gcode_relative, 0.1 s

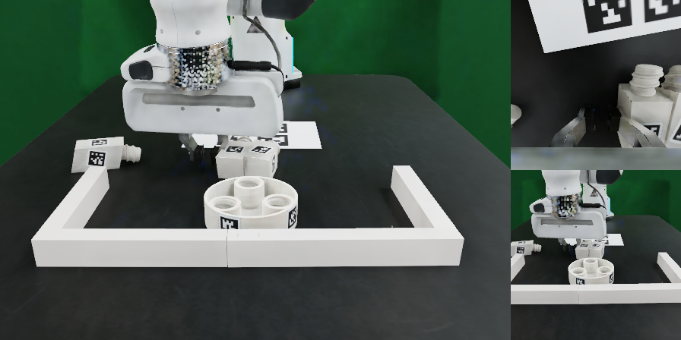R 439 -59 23, -13 4 -99, 19 98 1, 15. Camera 1049 17 263, -92 -2 -40, -2 100 0

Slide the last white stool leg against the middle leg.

G91 G1 X0.5 Y-0.4 Z2.1 A0.0 B0.0 C0.0 S14.7
